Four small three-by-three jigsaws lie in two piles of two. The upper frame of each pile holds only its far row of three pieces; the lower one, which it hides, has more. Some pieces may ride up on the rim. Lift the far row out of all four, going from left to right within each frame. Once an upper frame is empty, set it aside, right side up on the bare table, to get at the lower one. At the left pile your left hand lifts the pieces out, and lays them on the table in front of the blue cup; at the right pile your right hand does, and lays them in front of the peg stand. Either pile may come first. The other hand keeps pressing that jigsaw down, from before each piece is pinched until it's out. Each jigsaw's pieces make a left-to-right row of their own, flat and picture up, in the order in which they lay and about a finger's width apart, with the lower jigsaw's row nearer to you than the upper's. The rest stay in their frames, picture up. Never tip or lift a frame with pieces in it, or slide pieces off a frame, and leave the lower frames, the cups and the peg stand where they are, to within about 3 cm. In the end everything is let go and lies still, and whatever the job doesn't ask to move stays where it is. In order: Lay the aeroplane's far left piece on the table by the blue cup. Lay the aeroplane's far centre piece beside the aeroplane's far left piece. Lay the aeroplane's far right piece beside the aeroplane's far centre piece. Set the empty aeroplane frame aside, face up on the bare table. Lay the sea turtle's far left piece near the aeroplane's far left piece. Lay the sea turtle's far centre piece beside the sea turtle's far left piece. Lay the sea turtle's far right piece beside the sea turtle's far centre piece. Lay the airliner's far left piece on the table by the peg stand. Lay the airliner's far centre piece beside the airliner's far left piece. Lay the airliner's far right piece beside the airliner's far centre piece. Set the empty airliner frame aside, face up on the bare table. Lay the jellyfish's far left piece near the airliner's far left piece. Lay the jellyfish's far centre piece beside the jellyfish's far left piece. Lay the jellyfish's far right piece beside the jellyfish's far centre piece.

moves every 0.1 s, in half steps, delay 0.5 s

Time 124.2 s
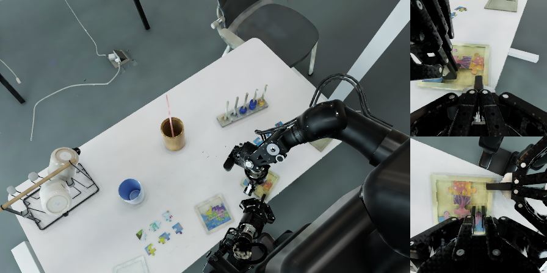C566 R541776323517598493449502414012e570664334 L547774312538554575411500545000e486699233

hold
hold
hold
R500502500500500500494
R500502500500500500494
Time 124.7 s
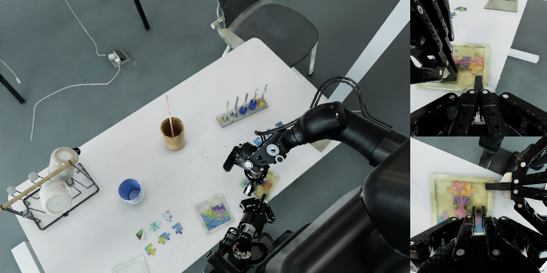C566 R541777323517598493450502414012e570666334 L548774312538553576411500545000e486699233

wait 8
R500498503
R500496503
R500490503
R502486501
R500480503
R500474503
R513480522502508501500e505466516
